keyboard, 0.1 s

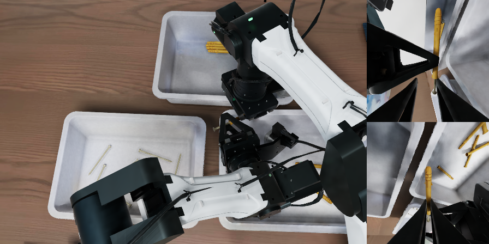R 51 728 312, -9 98 -15, 43 -10 -90, 7. L 17 719 290, -31 24 92, 6 97 -24, 34. Camera 873, -9 92 38, 100 10 0

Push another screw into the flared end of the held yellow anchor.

R> x5 L> x1
